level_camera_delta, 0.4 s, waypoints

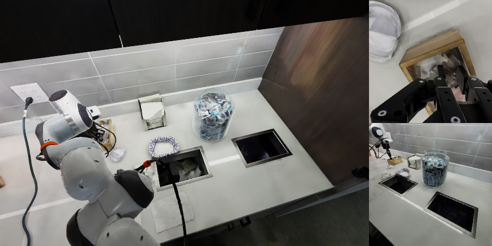R -460 785 496, 4 100 7, -98 3 20, 22. Camera 855, 0 79 61, 100 0 0

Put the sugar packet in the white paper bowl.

R502503499500501500492
